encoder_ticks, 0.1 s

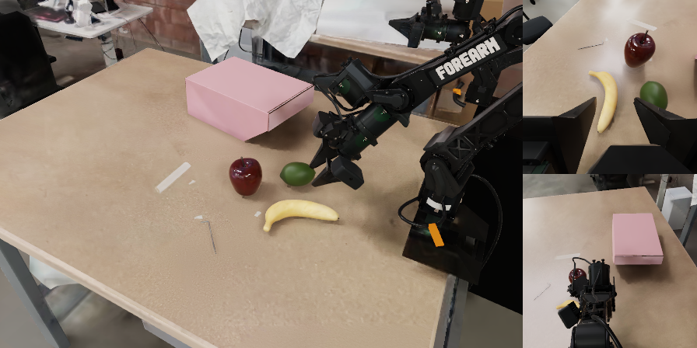R joints -9 62 16 -12 -22 -31, 232 28 110, 53 29 -80, 48 -88 -1, 54. Camera 27 636 617, 37 -68 -63, -87 -49 2
1948,2758,2225,1910,1795,1699,54

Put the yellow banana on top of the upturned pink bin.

1978,2844,2182,2051,1812,1737,54
